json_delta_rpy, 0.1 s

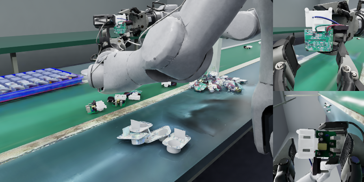R 561 64 307, 22 97 -9, -1 -9 -100, 75. L 541 92 280, 54 -71 45, -82 -57 8, 63. Camera -154 734 355, 65 -69 -31, -73 -69 0

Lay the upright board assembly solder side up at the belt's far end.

{"right": {"grip": 0.47}, "left": {"position": {"x": 1.2, "y": -0.9, "z": -0.8}, "rotation": {"roll": 0.2, "pitch": 0.6, "yaw": 0.0}, "grip": 0.49}}
